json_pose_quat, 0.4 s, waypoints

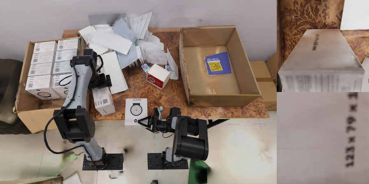R 190 -44 49, 17 94 -28, -5 -27 -96, 98. L 362 185 157, 2 -1 -100, 26 -96 2, 98. Camera 15 -30 881, 41 1 -91, -1 -100 -1
{"right": {"position": [0.190, -0.044, 0.049], "rotation": [0.599, -0.796, 0.073, -0.054], "gripper": 0.098}, "left": {"position": [0.362, 0.185, 0.157], "rotation": [0.008, 0.991, 0.134, 0.009], "gripper": 0.098}}

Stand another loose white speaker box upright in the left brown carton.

{"right": {"position": [0.195, -0.041, 0.063], "rotation": [0.607, -0.790, 0.056, -0.071]}, "left": {"position": [0.356, 0.187, 0.145], "rotation": [0.006, 0.990, 0.138, 0.005]}}
